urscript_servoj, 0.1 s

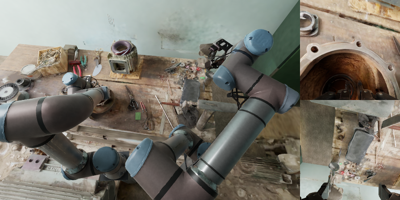R joints 45 -128 110 -94 -71 -41, 367 -308 424, 48 -2 -87, 0 100 -2, 87. L joints 99 -81 129 -149 -108 190, 460 375 62, 21 -28 -94, -6 -96 27, 15. Camera -160 26 1009, 52 0 -85, -3 -100 -2
servoj([0.7781, -2.2272, 1.9187, -1.6344, -1.2353, -0.7228]) # right
rq_move(0) # right
servoj([1.7251, -1.4095, 2.2482, -2.5952, -1.8894, 3.3141]) # left
rq_move(211) # left

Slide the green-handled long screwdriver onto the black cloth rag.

servoj([1.7261, -1.4194, 2.2449, -2.5816, -1.8895, 3.3151]) # left
rq_move(214) # left
